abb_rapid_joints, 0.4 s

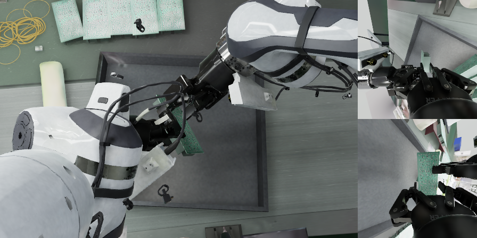R joints -29 46 49 -107 18 132 -23, 559 -7 117, -25 70 -67, -22 63 74, 72. L joints -42 15 16 -133 -93 149 33, 506 -2 128, 23 -63 -74, -25 70 -67, 24. Camera 148 37 959, 43 -6 -90, -13 -99 0
T_ROB_R: MoveAbsJ [-29.5,46.3,49.4,-106.8,18.3,131.6,-23.4], vmax, fine, tool0;
T_ROB_R: g_MoveTo 72.4;
T_ROB_L: MoveAbsJ [-42.4,14.6,16.1,-132.6,-92.9,149.4,33.4], vmax, fine, tool0;
T_ROB_L: g_MoveTo 24.2;

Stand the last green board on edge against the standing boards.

T_ROB_R: MoveAbsJ [-31.8,44.3,49.8,-105.9,18.5,128.1,-23.6], vmax, fine, tool0;
T_ROB_R: g_MoveTo 87.4;
T_ROB_L: MoveAbsJ [-42.6,14.3,16.4,-133.4,-88.0,150.4,31.5], vmax, fine, tool0;
T_ROB_L: g_MoveTo 0.0;
